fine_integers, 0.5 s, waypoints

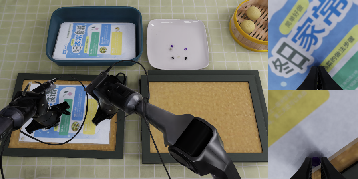R 297 83 26, 5 7 -100, 78 -62 -1, 9. L 258 266 25, 7 0 -100, 61 -79 4, 0. Camera 3 -7 866, 41 1 -91, 2 -100 0
29656,8277,2558,-27857,-13471,-1224,883,25807,26566,2509,29548,10023,1123,0

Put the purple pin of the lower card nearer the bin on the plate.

30004,8344,5611,-27866,-13383,-1338,0,25898,26793,2008,29400,10148,1243,0
